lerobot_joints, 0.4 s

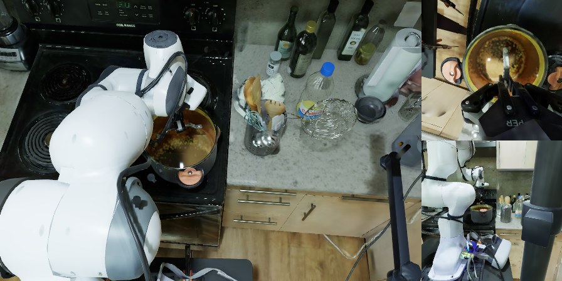R joints 6 8 -14 -125 -1 129 66, 524 -90 178, -7 -3 -100, 96 26 -8, 14. Camera 16 -182 1098, 45 0 -89, 0 -100 0
{"j1.pos": 5.5, "j2.pos": 7.5, "j3.pos": -14.5, "j4.pos": -125.0, "j5.pos": -1.5, "j6.pos": 128.8, "j7.pos": 65.7, "grip.pos": 16}

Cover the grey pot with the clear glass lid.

{"j1.pos": 5.2, "j2.pos": 5.6, "j3.pos": -14.4, "j4.pos": -127.3, "j5.pos": 0.0, "j6.pos": 130.0, "j7.pos": 63.9, "grip.pos": 0}
